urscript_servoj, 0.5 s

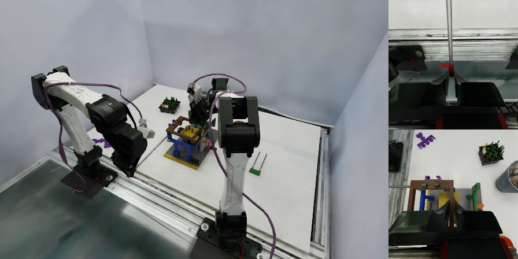R joints 29 107 83 -26 -49 -41, 346 16 153, 0 87 -50, 100 -1 -1, 11. L joints -93 82 70 -79 -15 -92, 0 72 139, 26 1 -96, -1 -100 -1, 14. Camera -290 -340 692, 68 37 -63, 47 -88 -1
servoj([0.5015, 1.8680, 1.4547, -0.4545, -0.8587, -0.7239]) # right
rq_move(223) # right
servoj([-1.6251, 1.4352, 1.2242, -1.3856, -0.2691, -1.6097]) # left
rq_move(215) # left

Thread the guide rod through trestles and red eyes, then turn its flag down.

rq_move(255) # right
servoj([-1.6101, 1.4186, 1.2119, -1.3724, -0.2675, -1.5899]) # left
rq_move(255) # left
